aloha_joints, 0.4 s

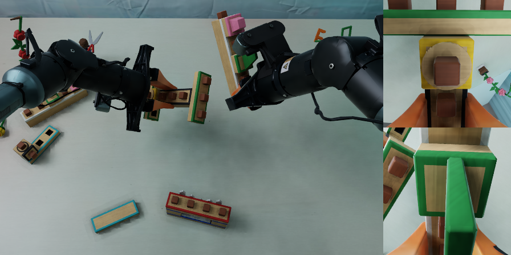R joints 19 86 -68 18 50 -17, 332 -121 212, 37 37 -86, 52 -84 -14, 31. L joints -21 106 -71 -59 47 -53, 365 26 152, 19 -71 -68, 90 -16 42, 31. Camera -11 -3 706, 48 -3 -88, -2 -100 2
[-0.363, 1.846, -1.247, -1.032, 0.817, -0.925, 0.31, 0.329, 1.495, -1.185, 0.318, 0.876, -0.305, 0.31]

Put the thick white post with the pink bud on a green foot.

[-0.363, 1.846, -1.247, -1.032, 0.817, -0.925, 0.00, 0.372, 1.443, -1.167, 0.305, 0.854, -0.609, 0.00]
